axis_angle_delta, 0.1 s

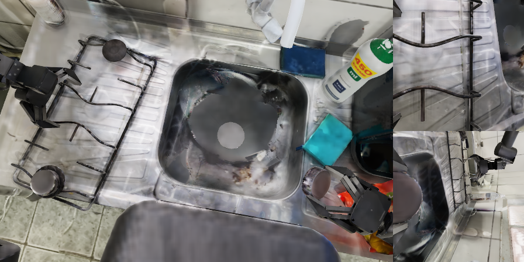R 240 -216 254, 41 87 -27, 91 -42 0, 65. L 328 366 169, -9 -52 -85, -98 19 -1, 107. Camera 154 22 881, 23 4 -97, 18 -98 0

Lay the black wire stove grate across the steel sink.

right position: 0.0 0.0 0.0; rotation: -0.58 0.79 -0.20 0.1; gripper: 5.4
left position: -0.5 -1.4 -1.9; rotation: 0.01 1.00 0.00 0.5; gripper: 10.0
